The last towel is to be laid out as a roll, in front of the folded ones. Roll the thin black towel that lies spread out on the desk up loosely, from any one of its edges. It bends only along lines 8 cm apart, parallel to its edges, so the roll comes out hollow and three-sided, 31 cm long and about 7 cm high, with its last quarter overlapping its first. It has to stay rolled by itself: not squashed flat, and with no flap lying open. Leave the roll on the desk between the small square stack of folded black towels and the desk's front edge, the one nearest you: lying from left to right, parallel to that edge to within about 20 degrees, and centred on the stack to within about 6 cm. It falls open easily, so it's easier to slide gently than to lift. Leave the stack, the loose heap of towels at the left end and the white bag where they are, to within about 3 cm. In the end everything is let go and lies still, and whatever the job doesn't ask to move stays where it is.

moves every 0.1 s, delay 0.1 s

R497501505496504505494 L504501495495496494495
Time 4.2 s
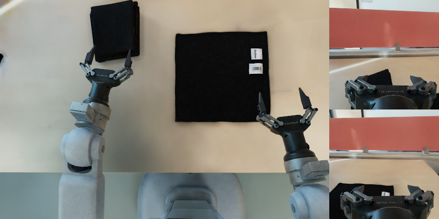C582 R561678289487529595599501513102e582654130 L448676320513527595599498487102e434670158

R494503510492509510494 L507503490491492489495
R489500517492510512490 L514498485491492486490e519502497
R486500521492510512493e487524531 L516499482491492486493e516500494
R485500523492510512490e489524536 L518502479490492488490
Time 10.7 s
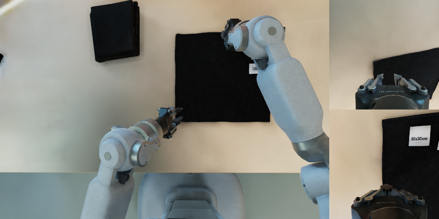C582 R530717341483591537499538407000e580658231 L496709274540585534499463593027e437672165

hold
hold
R500497500500499500520
R500494500500499500520
R500497501500500500521
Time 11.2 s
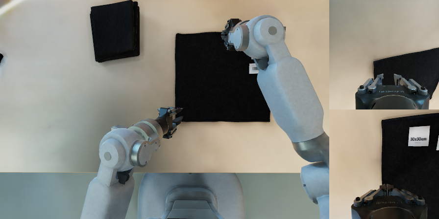C582 R530717341483591537499537407015e581657231 L496709274540585534499463593027e437672165

R499502501500500500510e509494504
R499506500500500500491e510494504
R503507501501500499488
R500504500500500500479
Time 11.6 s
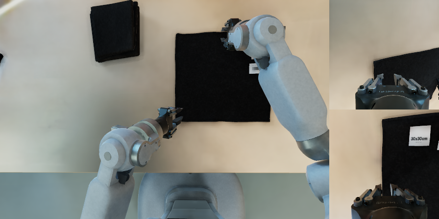C582 R530718342483591537499538407014e583656232 L496709274540585534499463593027e437672165

R500502499500500500485
R499501500500500500491
R499501500500500500491
R499500500500500500491
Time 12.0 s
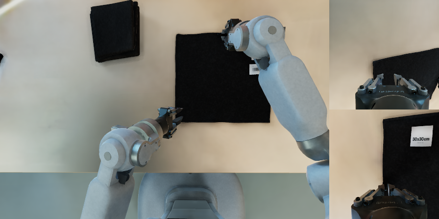C582 R530718341483591537499538407009e583656232 L496709274540585534499463593027e436672165

R499500500
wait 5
R500488497 L500501499
R500476495 L499502498
R493472500502499500491 L499504496e476496502
R487474504504499500491 L499504496e469494504
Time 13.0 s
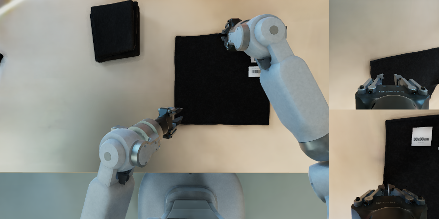C582 R529713340483591537499537407009e584655232 L497710274540585535498463593027e435672165

R481482507504499500491e499493510 L498503498
R480489510503499500491e497492512 L501501499
R485493510503499500491 L500501499e478495506
R488496508 L500502498e473493508
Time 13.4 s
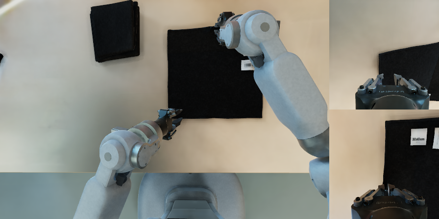C582 R522706344482589542501543410009e582653236 L497711272541585534498463593027e427670167

R490497506501500500491 L498502500
R492496506
R494496503502500500491 L499500500e489496503
R495495501e505496503 L499501499e487496503
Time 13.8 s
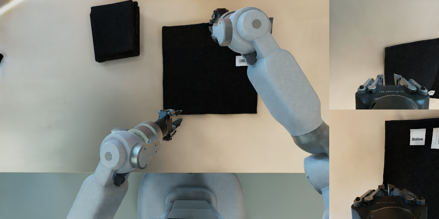C582 R518705346482588543501544410009e580652238 L496711272540585534498463593027e421669168

R494495499e506495504
R496493501502499499491 L501501498
R496494501
R499497500 L500501498
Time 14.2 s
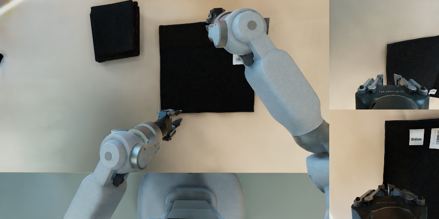C582 R516704345482588544502545411009e581651238 L496712272540585535499463593027e419668169

Le493497501
Le493498501
hold
hold
